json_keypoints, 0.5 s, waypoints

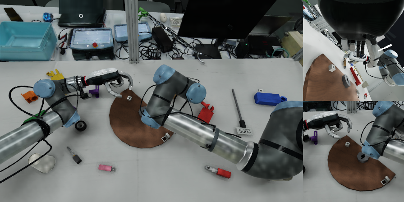R 719 -237 51, -4 -40 -92, 82 52 -26, 48, tips -29 104 194, -30 167 194, -52 159 185, -19 106 114, -62 116 85. L 652 40 162, -72 -65 24, -69 71 -15, 63, tips -66 -91 182, -64 -172 185, -84 -159 173, -37 -102 119, -79 -117 77. Camera 186 -29 844, 50 -7 -86, -6 -100 5
{"right": {"points": [724.1, -189.0, 161.0, 691.8, -254.2, 59.8, 747.1, -219.2, 42.3], "thumb": [-29.2, 104.3, 194.2], "index": [-29.7, 166.6, 194.4], "middle": [-51.5, 159.2, 184.9], "ring": [-18.5, 106.1, 113.8], "little": [-62.2, 116.1, 84.7]}, "left": {"points": [738.8, 117.9, 133.6, 623.6, 69.5, 156.0, 680.5, 10.6, 168.5], "thumb": [-65.5, -91.3, 182.5], "index": [-64.0, -172.4, 185.4], "middle": [-83.7, -159.0, 172.9], "ring": [-36.9, -101.9, 119.0], "little": [-79.5, -117.0, 76.9]}}

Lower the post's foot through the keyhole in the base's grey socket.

{"right": {"points": [719.6, -195.5, 150.2, 688.4, -260.0, 48.7, 741.2, -226.8, 31.9], "thumb": [-29.2, 104.0, 194.4], "index": [-29.7, 166.8, 194.5]}, "left": {"points": [738.8, 117.6, 133.6, 624.6, 68.3, 156.3, 679.3, 11.5, 168.4], "thumb": [-65.5, -90.9, 182.6], "index": [-64.0, -172.8, 185.5]}}
